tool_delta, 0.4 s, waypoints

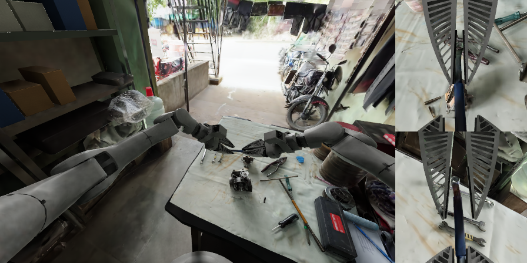R 240 512 533, -64 64 43, 18 -42 89, 11. L 175 515 546, 75 64 16, -17 42 -89, 28. Base. Camera 649, 0 59 81, 100 0 0

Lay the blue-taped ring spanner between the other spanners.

R500501500500500500489 L501500501500501501472 B500500500
